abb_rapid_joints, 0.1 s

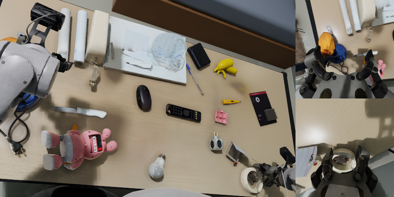R joints -22 9 -15 -81 28 13 29, 220 -675 21, 19 -17 -97, -66 -75 0, 75. L joints 63 -47 -68 -119 51 26 -79, 460 248 195, 57 -7 -82, -15 -99 -2, 121. Camera 135 213 836, 35 -36 -87, 4 -92 40
T_ROB_R: MoveAbsJ [-21.7,8.5,-15.3,-80.6,27.7,13.4,28.7], vmax, fine, tool0;
T_ROB_R: g_MoveTo 74.6;
T_ROB_L: MoveAbsJ [63.5,-47.1,-68.2,-118.8,50.8,25.6,-78.9], vmax, fine, tool0;
T_ROB_L: g_MoveTo 120.6;

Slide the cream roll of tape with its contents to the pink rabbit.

T_ROB_R: MoveAbsJ [-21.8,8.6,-15.3,-80.7,27.8,13.4,28.7], vmax, fine, tool0;
